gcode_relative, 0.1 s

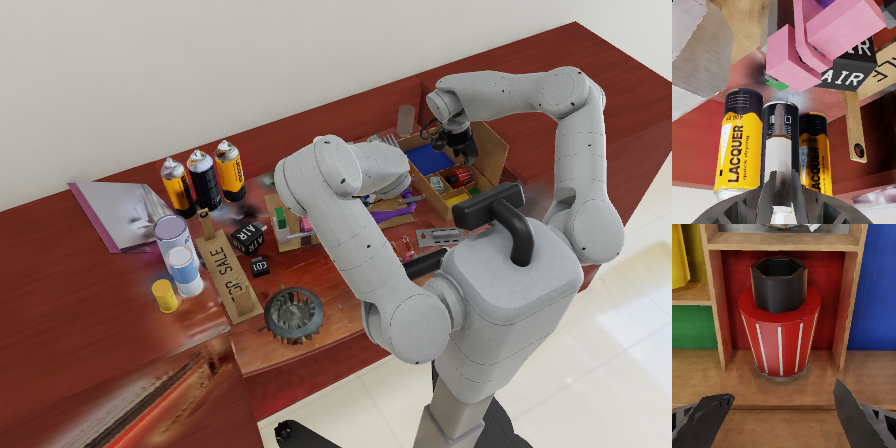R 486 -342 100, -1 -34 -94, 100 -2 0, 53. L 485 149 211, 65 42 -64, -55 83 -2, 11. Camera -363 525 1178, 57 -31 -76, -48 -88 0

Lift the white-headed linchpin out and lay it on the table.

T1 G91 G1 X0.0 Y0.0 Z0.0 A0.0 B0.0 C0.0 S52.9
T2 G91 G1 X-12.4 Y-5.8 Z13.9 A-2.5 B0.8 C1.0 S0.0
